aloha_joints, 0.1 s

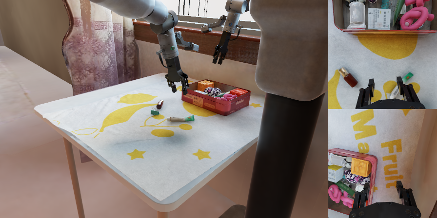R joints 73 60 -86 -78 107 68 -9, 468 -310 142, 10 26 -96, 20 -95 -23, 56. L joints -75 28 97 -90 -43 55 -39, 383 24 93, -6 -27 -96, -99 -9 8, 47. Camera -225 623 384, 70 -60 -40, -65 -76 0
[-1.308, 0.489, 1.700, -1.574, -0.742, 0.963, -0.685, 0.64, 1.267, 1.055, -1.503, -1.355, 1.872, 1.188, -0.153, 0.77]

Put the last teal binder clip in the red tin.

[-1.299, 0.534, 1.682, -1.582, -0.755, 0.996, -0.656, 0.64, 1.267, 1.055, -1.503, -1.355, 1.872, 1.188, -0.153, 0.78]
